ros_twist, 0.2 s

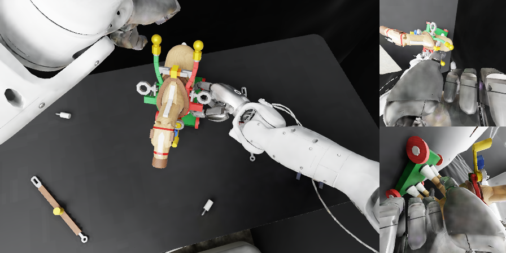R 560 -31 81, 21 81 -55, -97 25 0, 31, tips -41 -80 195, -38 -118 195, -18 -80 94, 2 -81 88, 23 -81 82. L 572 41 386, 41 12 -90, 63 -75 19, 32, tips -41 80 195, -40 119 195, -17 77 97, 3 78 91, 24 78 85. Camera 265 36 727, 33 -7 -94, -21 -98 0

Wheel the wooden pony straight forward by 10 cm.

right_twist: {linear: {x: 0.005, y: 0.014, z: -0.013}, angular: {x: 0.00, y: 0.00, z: 0.00}}
right_gripper: {position: 0.034}
right_thumb: {thumb_x: 0.000, thumb_y: 0.000, thumb_z: 0.000}
right_index: {index_x: 0.000, index_y: 0.000, index_z: 0.000}
right_middle: {middle_x: 0.000, middle_y: 0.000, middle_z: 0.000}
right_ring: {ring_x: 0.000, ring_y: 0.000, ring_z: 0.000}
right_little: {little_x: 0.000, little_y: 0.000, little_z: 0.000}
left_twist: {linear: {x: 0.000, y: 0.000, z: 0.000}, angular: {x: 0.00, y: 0.00, z: 0.00}}
left_gripper: {position: 0.033}
left_thumb: {thumb_x: 0.000, thumb_y: 0.000, thumb_z: 0.000}
left_index: {index_x: 0.000, index_y: 0.000, index_z: 0.000}
left_middle: {middle_x: 0.000, middle_y: 0.000, middle_z: 0.000}
left_ring: {ring_x: 0.000, ring_y: 0.000, ring_z: 0.000}
left_little: {little_x: 0.000, little_y: 0.000, little_z: 0.000}
